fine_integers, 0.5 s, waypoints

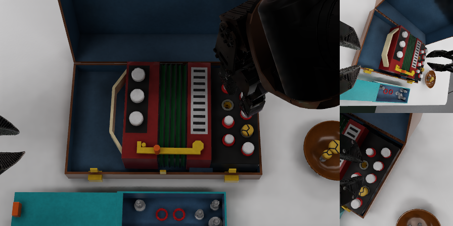R 480 -91 96, 1 0 -100, -85 -53 -1, 25. L 375 243 155, 24 -69 -68, -94 -33 0, 30. Camera 159 0 861, 36 2 -93, 3 -100 -1
48012,-9136,9648,-27414,15236,-63,2475,37538,24314,15521,20579,-14521,8976,2995

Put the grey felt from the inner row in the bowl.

48656,-7816,9376,-27379,15446,-19,2577,37533,24292,15535,20586,-14507,8971,2998
